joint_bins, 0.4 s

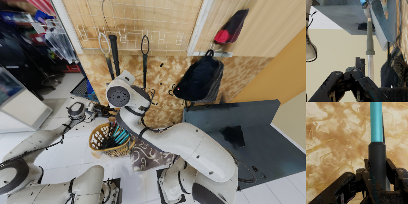R joints 32 -22 9 -109 -41 138 51, 495 80 1112, 89 14 -44, -14 99 4, 27. L joints -96 -74 85 -112 5 103 79, 513 176 770, -22 -90 -37, 97 -21 -8, 54. Camera -30 -20 1462, 68 -18 -71, -18 -98 9

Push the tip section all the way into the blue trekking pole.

128 128 128 128 128 128 128 0 128 128 128 131 128 125 128 158
